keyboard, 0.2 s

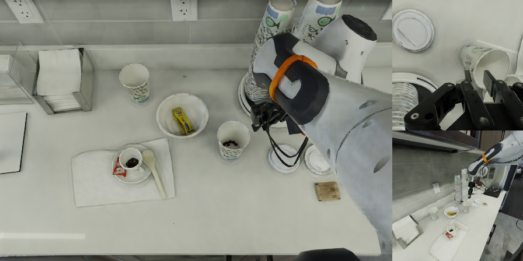R 156 733 380, -32 95 -6, -90 -32 -28, 26. Camera 893, -1 89 45, 100 1 0

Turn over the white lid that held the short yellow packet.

> d26 s7 k1 e2 j3
